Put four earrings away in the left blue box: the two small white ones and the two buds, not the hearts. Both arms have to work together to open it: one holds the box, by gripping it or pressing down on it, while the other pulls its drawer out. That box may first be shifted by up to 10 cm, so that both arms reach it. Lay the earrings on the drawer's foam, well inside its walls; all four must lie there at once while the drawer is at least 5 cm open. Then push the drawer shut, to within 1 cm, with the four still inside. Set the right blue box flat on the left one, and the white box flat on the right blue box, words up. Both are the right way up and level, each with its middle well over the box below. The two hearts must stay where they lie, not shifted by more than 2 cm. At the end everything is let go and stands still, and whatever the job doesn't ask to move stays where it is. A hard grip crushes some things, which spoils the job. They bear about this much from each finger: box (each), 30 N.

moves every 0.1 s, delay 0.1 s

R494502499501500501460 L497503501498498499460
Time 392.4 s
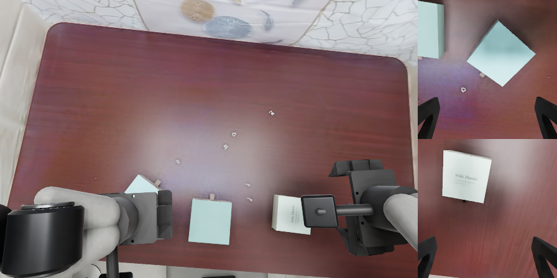C580 R563605240499600498495502600089e621518191 L474606237500600497400500495089e416547176

R488505497502499502460 L495506502497495498460
R484506497502499503460 L493509503496494497460
R485504496501499503460e496499506 L497506500497496497460e498484503
R486505495501499502461e495497507 L497505501498496498460e497479505
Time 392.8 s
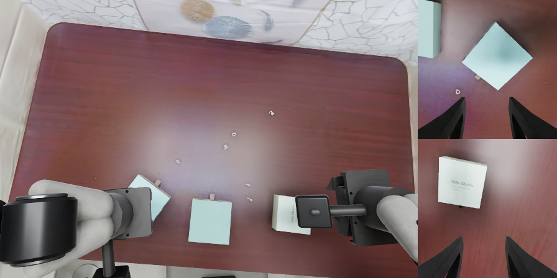C580 R559607240496600500495499600024e621519192 L473609236505600491401504489025e416546177

R487504498503499502476 L494501504499496500475
R483503499504498503500 L493500508500496500495
R484506495502499503500 L495504503498496499500
R481507493501499503500 L497505501498496498500e500491503
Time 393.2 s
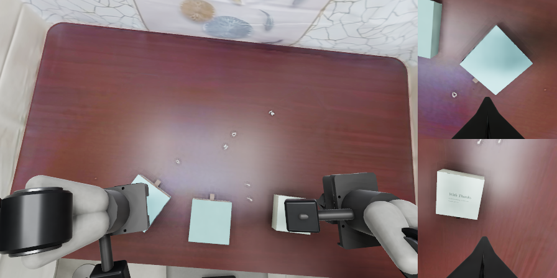C580 R555608240494600505494494600000e619519195 L470610238504599491401503485000e416542178

R481507492501499503500e494502510 L498505501497496497500e500490504
R483505493501499503500e493498509 L495502504499497499500
R486504497502499502500 L494500507500497499500
R485502502504498503500 L497502504499497499500
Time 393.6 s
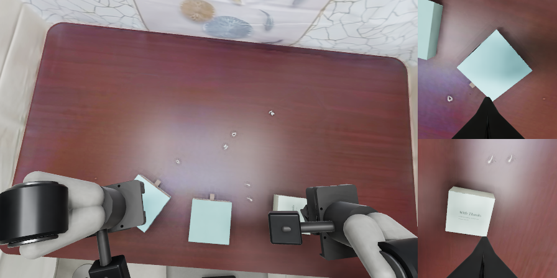C580 R549610238490599506493493600000e617522197 L470612237508599487402505481000e416541178

R483505497503498503500 L496504503498497499500
R483507495502499503500 L498503502498497498500
R481506494502499503500e493505510 L498503502498497498500e501495503
R481505493502499503500e492503510 L498504502498497498500e501494503
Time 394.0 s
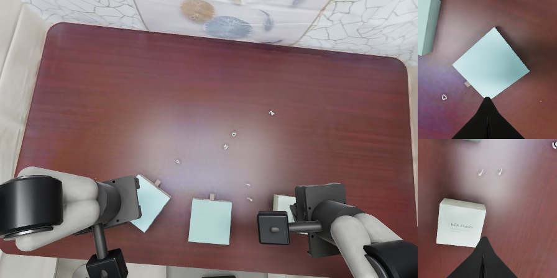C580 R543612237487599511493488599000e616524200 L468614237510598484403506476000e416541178

R483505495502498503500 L497502504499497498500
R487503499502498502500 L497500505
R488505496501499502500 L499501503500498499500
R485506495502499503500 L499502503499497498500
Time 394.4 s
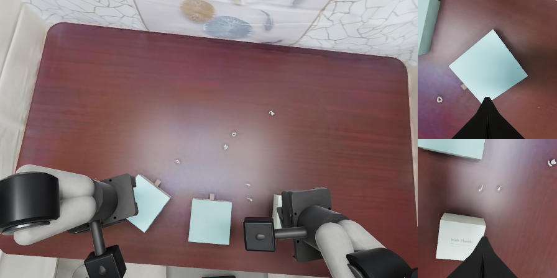C580 R538613237484598513492485599000e614526203 L466615238511598483404506473000e416540179

R484507494502499503500e493507508 L497504503498496498500
R483506494502499503500e492506510 L498504503498496498500
R483506495502499503500 L499503503498497498500
R482504497503499503500 L499503502498497497500
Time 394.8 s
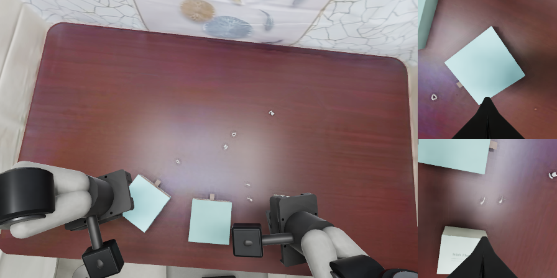C580 R533615236480597517492481598000e612529205 L465617239514597481406507468000e416541179

R483506494502499503500 L498504501498497498500
R488505495 L499503501
R488505496501499502500e493504507 L500503501498498498500
R487506496502499502500e492505508 L499504500498497497500
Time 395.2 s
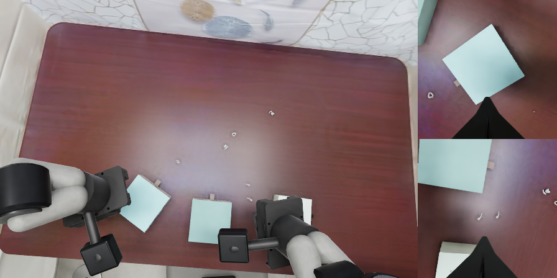C580 R528617235477596519492478597000e609533208 L464618240516597480407508465000e417542180

R483506494502499503500 L497505500498497498500
R481504496502499504500 L498505500498497498500
R483506493501499503500 L498504501498497498500
R484506494502499503500 L499504501498497498500e502499504
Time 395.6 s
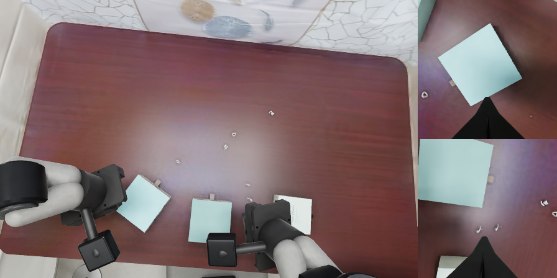C580 R523618233474594522491475596000e607537210 L462620240518596478408508461000e417542180

R484506495502499503500 L499504501498497498500e502499504
R488505496e493507505 L500502502499498498500
R488504496502499502500e492507506 L499500506500498498500
R486505494502499502500 L499501504499498497500
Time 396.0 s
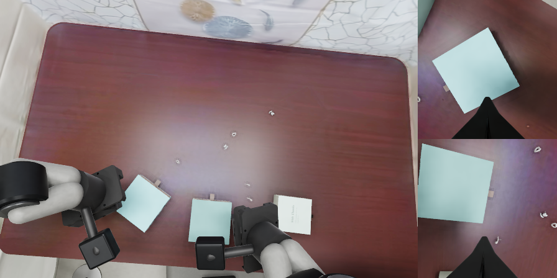C580 R518620233471593524491472596000e604541211 L461622239520595475410508458000e417543180

R482505494502499503500 L498502504499497498500
R482506493502499503500 L498501504499497498500
R484506494502499503500 L498502504498497498500
R484506495502499503500 L497503504498497498500
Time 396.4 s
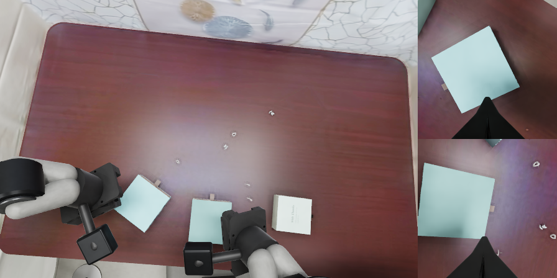C580 R512621232468591527492469595000e601545213 L460624239524593473412509454000e418544181

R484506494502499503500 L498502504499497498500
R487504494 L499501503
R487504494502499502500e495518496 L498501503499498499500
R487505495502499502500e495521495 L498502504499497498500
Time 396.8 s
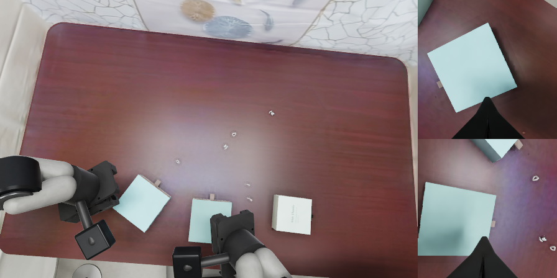C580 R508623231465589530491465593000e598550213 L459625240526593472413509451000e418545181

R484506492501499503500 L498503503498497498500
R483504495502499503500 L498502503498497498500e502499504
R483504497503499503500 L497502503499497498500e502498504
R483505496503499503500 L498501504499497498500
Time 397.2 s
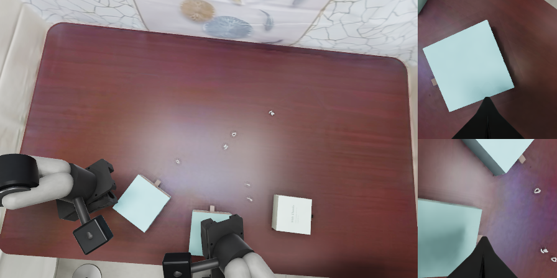C580 R502625229462587532492463592000e596557211 L457627240528591470416509447000e419546182

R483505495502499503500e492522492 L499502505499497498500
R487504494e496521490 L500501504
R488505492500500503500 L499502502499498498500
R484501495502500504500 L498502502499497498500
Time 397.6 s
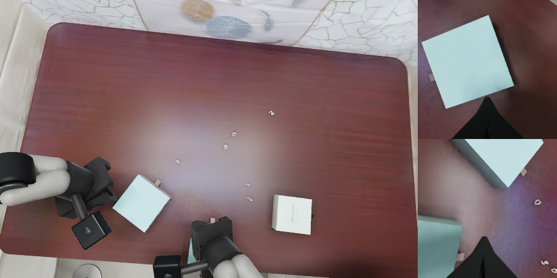C580 R498628228460585533491461591000e593563210 L457628241531590470418510444000e419547183

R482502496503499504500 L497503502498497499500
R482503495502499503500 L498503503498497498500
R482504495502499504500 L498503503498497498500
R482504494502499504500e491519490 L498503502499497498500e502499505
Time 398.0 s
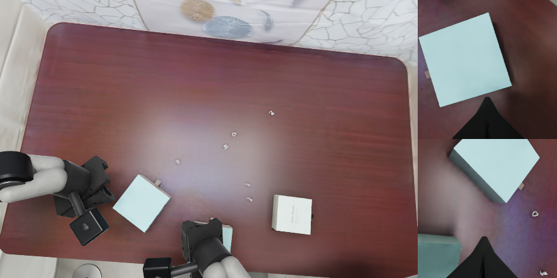C580 R492629228456582536493457590000e590567209 L455630241534589468421509440000e420548184

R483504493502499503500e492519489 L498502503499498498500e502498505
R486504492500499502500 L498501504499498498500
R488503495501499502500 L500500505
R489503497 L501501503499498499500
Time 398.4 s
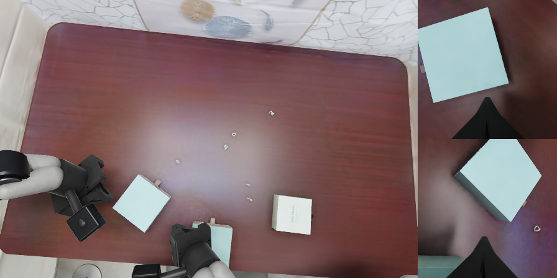C580 R488630227454580538493454588000e587572206 L454631241536588468423509437000e420549185

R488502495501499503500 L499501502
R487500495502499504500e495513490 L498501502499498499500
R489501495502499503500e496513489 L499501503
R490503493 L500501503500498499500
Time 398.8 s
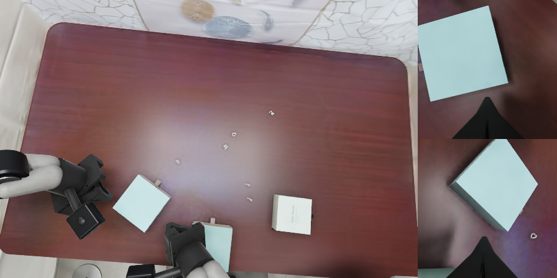C580 R484631226451578540493451587000e585574205 L453632241537587467424508435000e421549185

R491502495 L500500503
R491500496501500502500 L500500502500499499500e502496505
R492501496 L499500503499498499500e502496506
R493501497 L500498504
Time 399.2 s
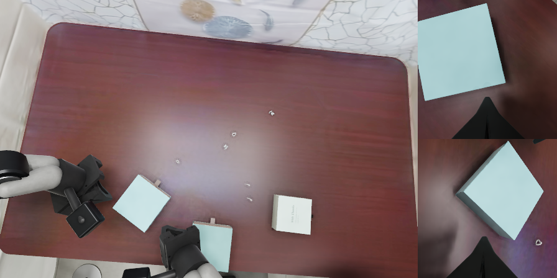C580 R482633225451578540494451587000e584577203 L452633241538586466425507434000e421549186

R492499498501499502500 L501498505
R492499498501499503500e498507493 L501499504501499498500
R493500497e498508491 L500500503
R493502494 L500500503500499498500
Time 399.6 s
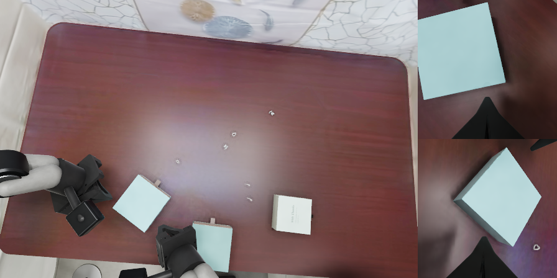C580 R480633225449576540493450586000e583578202 L452634241539586466426508433000e422549187

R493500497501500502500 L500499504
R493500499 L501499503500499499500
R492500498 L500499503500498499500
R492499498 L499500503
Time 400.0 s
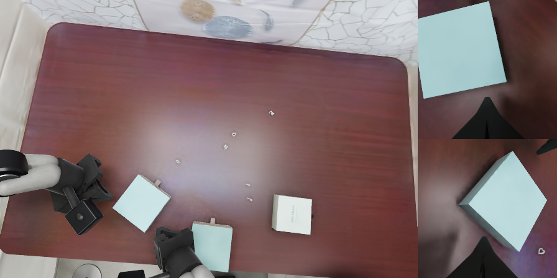C580 R479634224449576541493450586000e582580201 L452634241541585466427508432000e422550187

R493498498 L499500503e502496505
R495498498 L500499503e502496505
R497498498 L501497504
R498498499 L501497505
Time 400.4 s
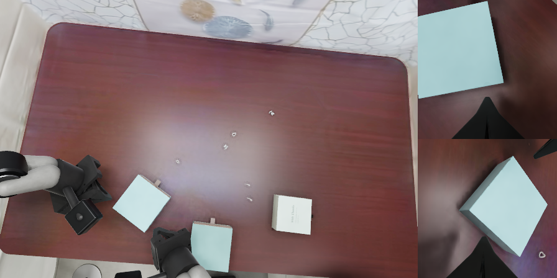C580 R478634224449576541494450586000e581580201 L452634241541584466428507431000e422549188

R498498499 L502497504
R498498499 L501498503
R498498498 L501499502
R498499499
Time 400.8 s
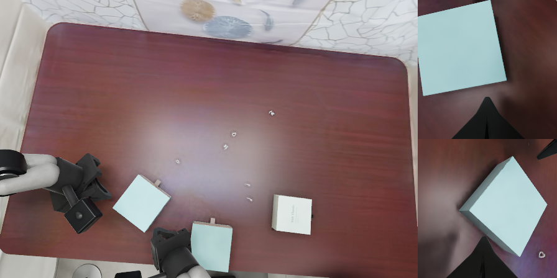C580 R477634224449575541494449586000e581580201 L452634242541585467428508431000e422549188

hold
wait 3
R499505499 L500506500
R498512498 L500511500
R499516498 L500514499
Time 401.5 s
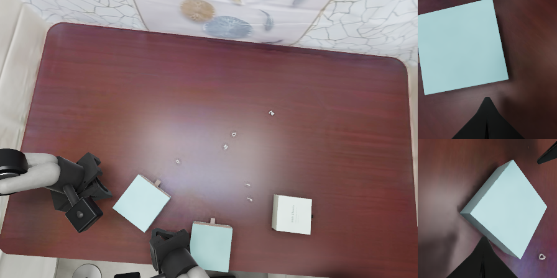C580 R476635223448575541494449586000e580581200 L452635243541585467428509432000e423550189

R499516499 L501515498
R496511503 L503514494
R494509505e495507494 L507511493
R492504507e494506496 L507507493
